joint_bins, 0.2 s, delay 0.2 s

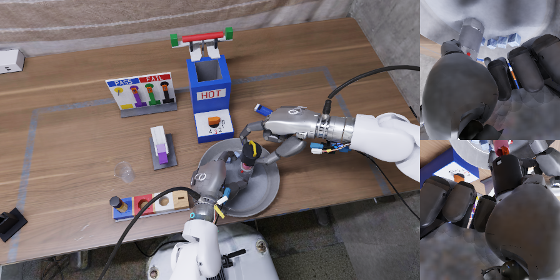R joints -71 -65 -3 -105 -4 32 24, 420 -151 160, -22 67 -71, -94 -33 -3, 44, tips -15 -141 237, -13 -192 237, 4 -143 136, 26 -145 127, 36 -153 115. L joints 65 16 51 -117 54 40 1, 415 -122 59, 18 -62 -77, 96 28 0, 53, tips -54 140 226, -53 202 227, -16 144 127, 5 147 123, 21 152 116. Camera 171 6 763, 45 -9 -89, -20 -98 0

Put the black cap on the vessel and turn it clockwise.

137 131 118 135 129 133 132 83 128 128 128 128 128 128 128 128 128 128 128 128 128 128 128 126 125 129 135 126 126 133 148 128 128 128 128 128 128 128 128 128 128 128 128 128 128 128
